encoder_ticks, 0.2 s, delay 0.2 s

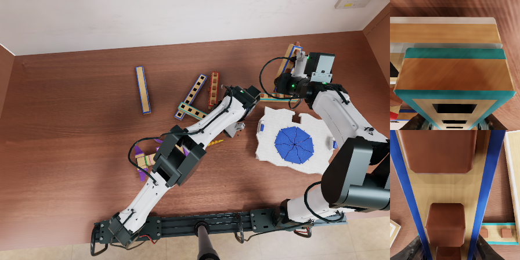R joints -12 102 70 -19 -12 4, 461 -306 125, 63 7 -77, -13 -97 -20, 31. L joints -48 146 127 -78 -28 73, 368 -41 36, 26 39 -88, -84 55 -1, 31. Camera 72 31 786, 32 -2 -95, -7 -100 0
1910,3208,2843,1828,1911,2098,31,1503,3706,3497,1155,1732,2881,31

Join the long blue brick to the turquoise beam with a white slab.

1909,3202,2845,1829,1906,2096,0,1500,3728,3506,1146,1702,2880,0
